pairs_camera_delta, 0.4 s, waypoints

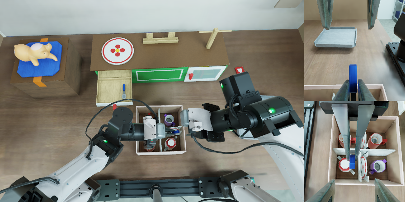R 118 82 560, -61 28 74, -3 -95 32, 38. L 64 106 613, 98 5 21, 2 94 -34, 7. Camera 791, 0 -35 -94

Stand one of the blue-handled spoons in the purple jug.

R: position x=-29 y=+15 z=+35 rotation rx=-0.7 ry=+0.6 rz=+0.0 grip=+1 | L: position x=+1 y=-2 z=-2 rotation rx=+0.3 ry=+0.1 rz=-0.2 grip=-4
